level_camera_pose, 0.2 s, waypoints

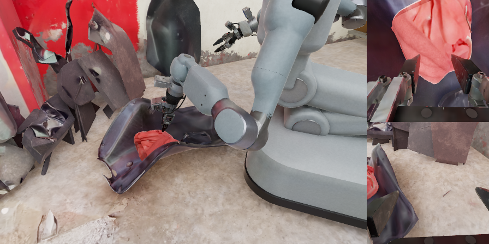R 160 451 1249, -83 56 3, 4 1 100, 101. L -89 643 827, -31 95 7, -12 -12 99, 42. Camera 849, 0 60 80, 100 0 0
R540613562417556503504501600101 L478661457469595507488488599042

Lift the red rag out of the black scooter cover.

L475668458469595507488488599041
